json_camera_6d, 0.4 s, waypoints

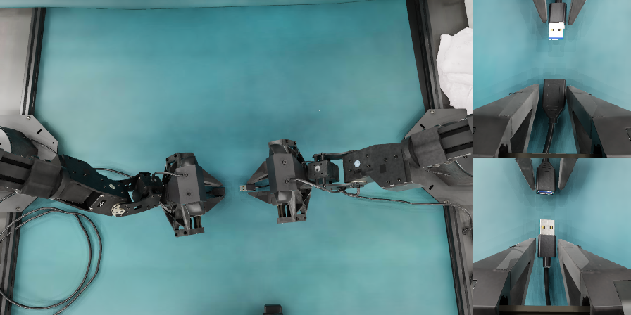R 35 59 643, -76 20 62, -9 -98 20, 13. L -41 71 652, 73 2 68, 16 97 -20, 17. Camera 676, 0 -20 -98
{"right": {"position": [0.035, 0.059, 0.643], "rotation": [-0.645, -0.092, -0.759, -0.092, -0.976, 0.196], "gripper": 0.013}, "left": {"position": [-0.041, 0.071, 0.652], "rotation": [0.664, -0.259, -0.702, 0.160, 0.966, -0.205], "gripper": 0.017}}

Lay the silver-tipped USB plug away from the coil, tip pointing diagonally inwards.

{"right": {"position": [0.027, 0.060, 0.641], "rotation": [-0.642, -0.091, -0.762, -0.093, -0.977, 0.195], "gripper": 0.000}, "left": {"position": [-0.034, 0.069, 0.641], "rotation": [0.642, -0.255, -0.723, 0.158, 0.967, -0.200], "gripper": 0.000}}
